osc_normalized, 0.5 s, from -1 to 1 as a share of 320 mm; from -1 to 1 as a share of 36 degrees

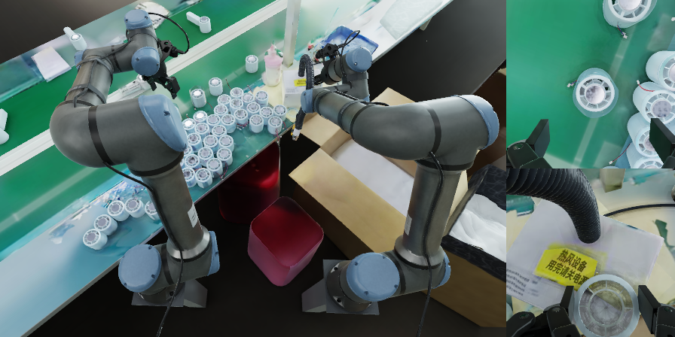R 766 -220 127, 50 28 -82, 47 -88 -1, 59. L 647 369 164, 0 0 -100, -42 -91 0, 87. Camera -130 2 1019, 48 2 -88, 4 -100 0

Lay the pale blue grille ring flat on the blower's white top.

[0.001, 0.000, -0.015, 0.000, 0.000, 0.000, 0.57, 0.000, 0.000, 0.000, 0.000, 0.000, 0.000, -0.99]
